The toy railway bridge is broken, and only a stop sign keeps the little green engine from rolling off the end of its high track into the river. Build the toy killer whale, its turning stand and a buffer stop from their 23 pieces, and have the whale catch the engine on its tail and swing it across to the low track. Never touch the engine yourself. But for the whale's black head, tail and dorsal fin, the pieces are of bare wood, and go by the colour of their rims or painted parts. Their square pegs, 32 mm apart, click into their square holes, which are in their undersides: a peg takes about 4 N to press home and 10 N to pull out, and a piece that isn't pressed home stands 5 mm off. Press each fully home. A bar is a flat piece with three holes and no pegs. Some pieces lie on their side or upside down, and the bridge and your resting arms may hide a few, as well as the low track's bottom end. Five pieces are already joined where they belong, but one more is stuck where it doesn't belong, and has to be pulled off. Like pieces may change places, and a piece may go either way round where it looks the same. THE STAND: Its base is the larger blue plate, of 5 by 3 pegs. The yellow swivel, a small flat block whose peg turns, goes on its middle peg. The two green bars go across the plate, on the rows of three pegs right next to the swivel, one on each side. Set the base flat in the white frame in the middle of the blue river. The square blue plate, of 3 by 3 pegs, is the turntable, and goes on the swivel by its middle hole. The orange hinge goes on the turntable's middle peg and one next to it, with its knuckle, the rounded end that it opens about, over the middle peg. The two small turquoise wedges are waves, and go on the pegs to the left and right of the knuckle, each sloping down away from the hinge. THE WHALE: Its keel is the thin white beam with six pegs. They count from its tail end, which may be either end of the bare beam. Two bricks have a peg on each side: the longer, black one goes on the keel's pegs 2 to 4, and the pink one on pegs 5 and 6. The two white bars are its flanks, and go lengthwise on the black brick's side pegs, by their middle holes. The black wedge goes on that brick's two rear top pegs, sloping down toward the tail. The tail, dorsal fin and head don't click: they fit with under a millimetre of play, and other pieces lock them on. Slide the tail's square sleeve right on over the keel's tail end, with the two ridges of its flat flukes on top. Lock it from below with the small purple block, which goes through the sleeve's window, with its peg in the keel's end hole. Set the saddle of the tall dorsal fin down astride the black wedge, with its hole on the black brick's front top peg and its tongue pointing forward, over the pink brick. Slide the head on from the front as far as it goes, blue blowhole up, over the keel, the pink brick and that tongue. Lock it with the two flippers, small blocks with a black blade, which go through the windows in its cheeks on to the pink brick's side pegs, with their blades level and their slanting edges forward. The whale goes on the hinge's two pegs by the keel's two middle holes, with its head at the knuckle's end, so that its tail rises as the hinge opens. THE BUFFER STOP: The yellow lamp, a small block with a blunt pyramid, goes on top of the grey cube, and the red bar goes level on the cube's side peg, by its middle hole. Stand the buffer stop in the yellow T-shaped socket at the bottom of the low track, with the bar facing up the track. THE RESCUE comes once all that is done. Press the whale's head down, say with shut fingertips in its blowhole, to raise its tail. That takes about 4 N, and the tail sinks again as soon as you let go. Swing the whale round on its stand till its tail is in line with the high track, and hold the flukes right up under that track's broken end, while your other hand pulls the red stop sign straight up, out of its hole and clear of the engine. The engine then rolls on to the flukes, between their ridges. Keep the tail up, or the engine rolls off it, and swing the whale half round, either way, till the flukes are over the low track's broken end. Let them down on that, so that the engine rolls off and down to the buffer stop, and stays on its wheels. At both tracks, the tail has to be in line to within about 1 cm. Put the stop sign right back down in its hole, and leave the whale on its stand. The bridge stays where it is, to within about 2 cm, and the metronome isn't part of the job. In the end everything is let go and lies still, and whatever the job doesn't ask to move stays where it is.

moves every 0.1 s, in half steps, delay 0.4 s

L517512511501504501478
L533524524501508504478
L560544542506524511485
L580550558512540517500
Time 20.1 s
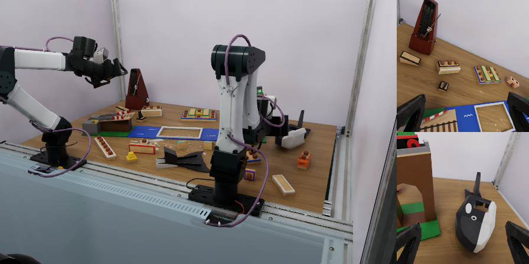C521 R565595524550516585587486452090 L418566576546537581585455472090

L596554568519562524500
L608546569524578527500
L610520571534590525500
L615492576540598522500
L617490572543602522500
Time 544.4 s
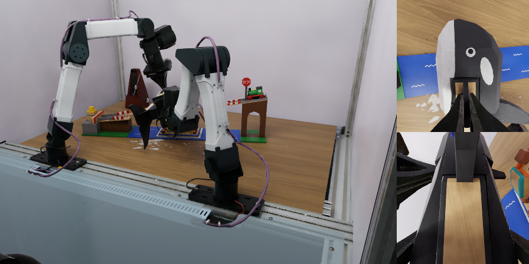C521 R463586547468505594526597504063 L465575567524594525597480484005

R510504498503502506490 L504486496506498497496
R510504498503502506490 L506486494506498497496
R510504498503502506490 L504486496506498497496
R510504498503502506490 L504486496506498497496
R508504500503502506490 L503486497
R507504498503502506490 L503488497
R507506498503502506490 L503490497
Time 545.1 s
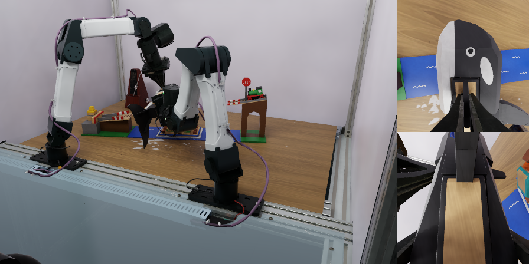C521 R463585547467504594526596505063 L464573567525592530597479484005

R507506498 L503494497
R507508498 L504498499
R507510498
R506510497
R506510497
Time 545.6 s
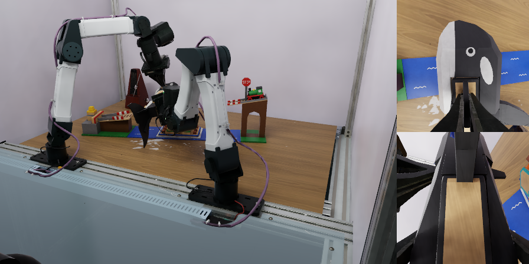C521 R463584547467502594525596507063 L464572567525591532597479484005

R506508497
R504508499
R504506499
R503506500
R503506500
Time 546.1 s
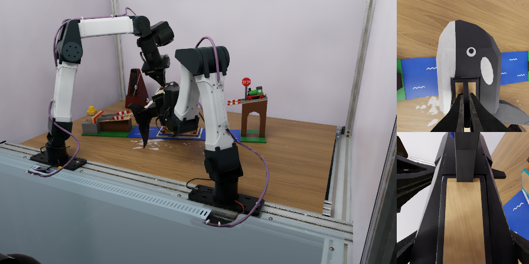C521 R463584547467500594524597508063 L464572566525591533597479485005

R503506500
R503506500
R496462499513498507490 L498512493499502504496
R489420494527494512490 L496526490496500507496
R486388489538492518490 L496534487493500513496
R484356485551490522490 L494540486492500517496
R483346483553490523490 L490540487486502514496
R484340482557490525490 L489540489478504512496
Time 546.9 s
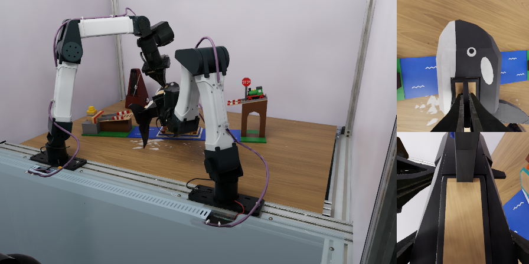C521 R463584546467500594523597508063 L465572566526591532596478485005

R484340482557490525490 L491538494475504514496
R484340482555490523490 L498536493471506519496
R484340482557490525490 L496534493470506516496
R483340480557490525490 L491534494472506509496
R479338479557488525490 L487536487482502507496
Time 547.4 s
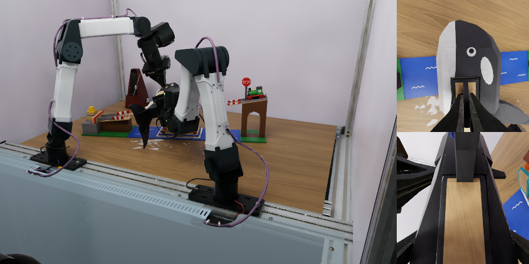C521 R463585546467500594523597508063 L465572566525591532597479485005

R479336479558488523490 L487534482492500509496
R489416489530494512490 L490510487507496501496
R497496500503500500490 L493482496521494493496
R503494503 L494476500520496494496
R507494504 L501476501516498496496
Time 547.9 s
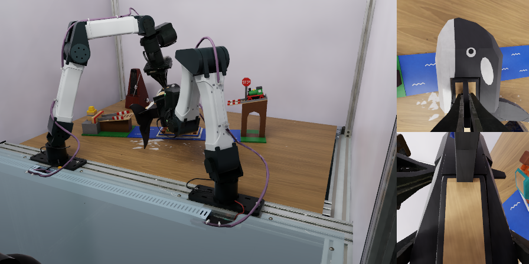C521 R464585547468501595523597507063 L465573567523594525597481484005

R507496504503504503490 L506484503508500497496
R507500504 L506490503507502498495
R507500504 L506490503506502497496
R507500504 L506490503506502497496
R507498504 L506490503506502497496
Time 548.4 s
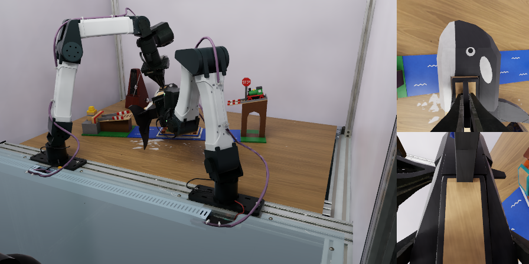C521 R463585546466501594524597508063 L463572566524592531597480486005

R507500504 L506490503506502497496
R507500504 L504490504506502497496
R507500504 L504492504
R506500503 L503494503
R504502501 L500496503
R504504501 L500500503
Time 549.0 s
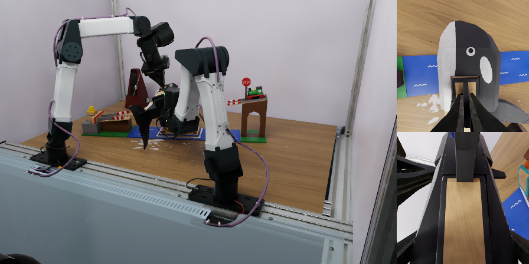C521 R463585546466501594524597508063 L464572566524592532597480486005

R501506501
R501506501
R501504501
R501504501
R501504501
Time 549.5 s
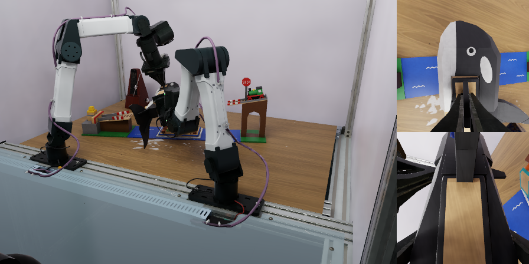C521 R463584547467500594524597509063 L464571566525591533597478486005

R500504500
R500504500
R494462497513498507490 L496514496497500506495
R489418494527494512490 L496530490494500509495
R486388489538492518490 L496538487492500514495
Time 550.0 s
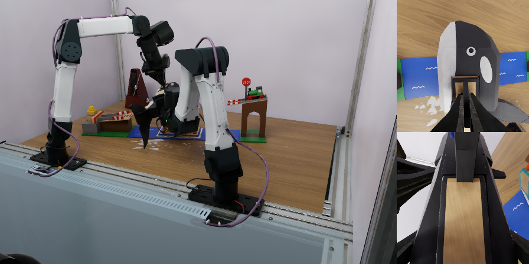C521 R463584547467499594523597509063 L464571566525591534597478485005

R486358483551490522490 L494548486489500517495
R484350482553490523490 L493546487480502514495
R484342479555490523490 L490548490472504512495
R486342478555490523490 L494546492468504516495
R486344478555490523490 L500544492465504519495
R487348476554490525490 L498544493463506517495
